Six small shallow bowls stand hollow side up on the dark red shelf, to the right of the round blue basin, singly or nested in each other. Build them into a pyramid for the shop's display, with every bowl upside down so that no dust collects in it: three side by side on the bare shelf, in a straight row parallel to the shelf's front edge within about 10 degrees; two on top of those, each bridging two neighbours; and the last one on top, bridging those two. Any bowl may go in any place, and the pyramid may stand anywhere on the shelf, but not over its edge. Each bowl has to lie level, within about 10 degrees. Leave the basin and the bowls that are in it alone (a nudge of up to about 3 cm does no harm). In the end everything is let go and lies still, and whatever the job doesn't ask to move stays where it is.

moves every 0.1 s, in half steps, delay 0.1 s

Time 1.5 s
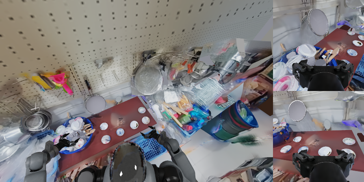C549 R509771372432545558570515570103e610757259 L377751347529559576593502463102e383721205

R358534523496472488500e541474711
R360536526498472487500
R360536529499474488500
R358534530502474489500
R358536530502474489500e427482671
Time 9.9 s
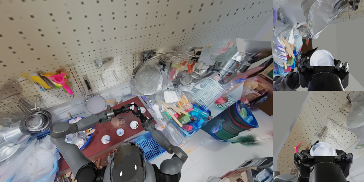C549 R493728406440429536517533593102e594768305 L498730406594484529489402482082e371698325

R531552485496500481500e539492462 L446526490503500515490
R539568482493500463500e570472451 L433544490510504530490
R545578480488500447500 L427558502516506545490
R537582476487500438500 L431574511520508557490
R530582473489498434500 L440574517522508561490
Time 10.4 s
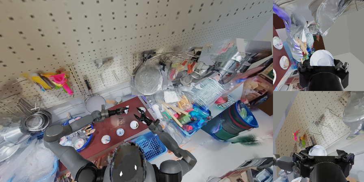C549 R500745402419457540528532590103e607760298 L484745404596513524519406472082e368693321

R524580472487496432500 L450572520522508561490
R521572477487496432500 L460572517521510562490e518444511
R517570480489498434500e545434484 L467572517521510562490e527438520
R513570481489498434500e528452494 L470572517521510562490
R511568484488498437500 L472576513521510562490
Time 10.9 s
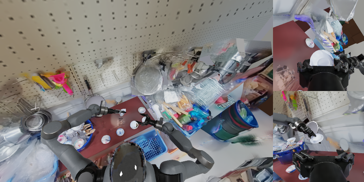C549 R505768396410517540543522588103e622742295 L473766409577559524563438453082e372681323

R507568490490496436500 L477580509521512562490
R503576490489496434500 L480584507521512562490e565444544
R494578495488496437500 L483594507519512560490e580450555
R485582496489496438500 L484600505518512559490
R475578503493496453500 L487600499511508542490
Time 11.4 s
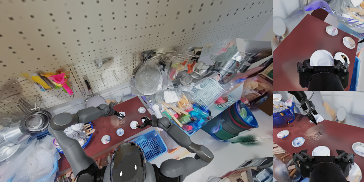C549 R506789394434567533549506587103e621734306 L466789414537587533579490439082e386672333

R482584506495496459500e468398618 L495594496505506524490
R488566511496498478500 L493570500503502510490
R489544513500498493500 L496546501
R497522512 L497520502e512502509
R498510504e496488511 L498508501e511494504
